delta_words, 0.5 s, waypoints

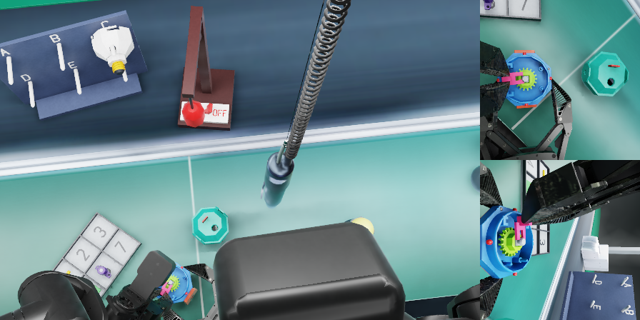R -147 1170 82, -80 26 54, 56 0 83, 79. L -159 1121 53, 18 95 25, 81 0 -59, 7. Camera 1217, 0 96 29, 100 0 0

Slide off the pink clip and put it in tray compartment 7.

R near 1 tipaway 0 close 13 L left 1 up 17 near 3 tipaway 0 close 7
